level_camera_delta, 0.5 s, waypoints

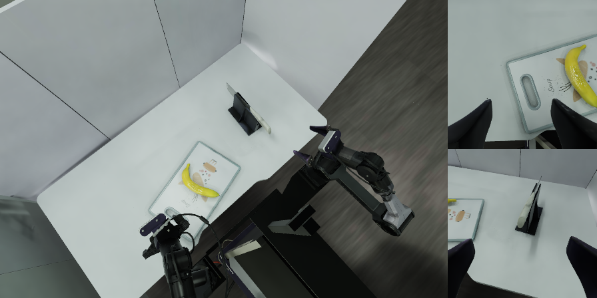R 288 852 289, -70 48 53, 57 -6 82, 99. L -185 869 3, -38 85 36, 77 7 64, 65. Camera 1095, 0 96 29, 100 0 0

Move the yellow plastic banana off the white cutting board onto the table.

L567637643482473472499
